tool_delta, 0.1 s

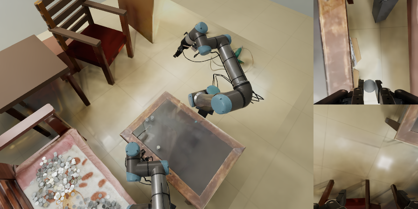R 153 946 1012, -43 88 22, -43 1 -90, 88. L -130 1194 252, -1 100 3, -73 1 -68, 23. Camera 1373, 0 87 50, 100 0 0

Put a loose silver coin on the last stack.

L515397507498503486477
